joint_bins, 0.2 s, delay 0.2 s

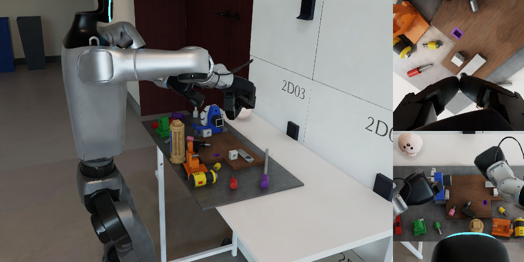R joints -89 -42 99 2 2 38 14, 363 -66 131, -8 -20 -98, 76 62 -19, 0, tips -13 83 122, -12 91 121, -50 44 58. L joints -79 64 -125 -5 34 29 51, 342 143 110, 62 1 -78, 19 -97 14, 13, tips 7 73 122, 9 92 127, 46 41 54. Camera -90 -920 514, 34 85 -40, 93 -37 1

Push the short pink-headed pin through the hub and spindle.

119 107 125 113 135 137 139 0 128 128 128 128 128 128 128 128 128 117 127 123 125 135 111 127 82 129 126 129 129 130 129 128 128 128
